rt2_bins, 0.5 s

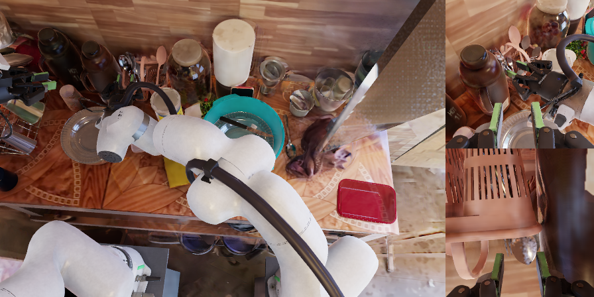R 620 348 153, 95 12 -28, -11 99 3, 40. L 464 483 360, 61 -56 -56, -67 -74 0, 35. Camera -15 -36 1150, 37 2 -93, 8 -100 1

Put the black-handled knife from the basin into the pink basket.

0 92 108 177 150 149 103 171 128 128 128 128 128 128 158
